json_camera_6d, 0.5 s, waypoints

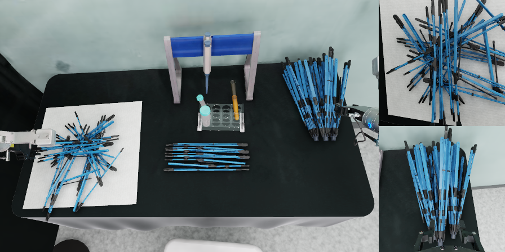R 458 -53 749, 11 -25 96, 99 5 -10, 40. L -497 69 833, 8 19 98, 8 98 -19, 37. Camera 876, -9 -42 -90
{"right": {"position": [0.458, -0.053, 0.749], "rotation": [0.021, -0.966, -0.258, 0.994, 0.048, -0.099], "gripper": 0.040}, "left": {"position": [-0.497, 0.069, 0.833], "rotation": [0.993, -0.095, -0.064, 0.081, 0.978, -0.193], "gripper": 0.037}}

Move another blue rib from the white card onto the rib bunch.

{"right": {"position": [0.459, -0.053, 0.749], "rotation": [0.022, -0.966, -0.257, 0.994, 0.049, -0.098], "gripper": 0.040}, "left": {"position": [-0.514, 0.112, 0.884], "rotation": [0.953, -0.215, -0.215, 0.214, 0.976, -0.030], "gripper": 0.038}}
